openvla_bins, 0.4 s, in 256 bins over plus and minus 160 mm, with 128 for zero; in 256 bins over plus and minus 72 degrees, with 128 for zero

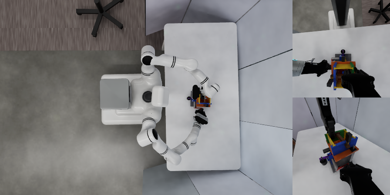R 430 94 1938, 36 -59 72, 87 50 -2, 0. L 406 -30 1854, -1 5 100, 5 -100 5, 18. Camera 2007, 0 -3 -100

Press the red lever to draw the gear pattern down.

129 128 131 128 128 128 0 128 128 128 128 128 128 79
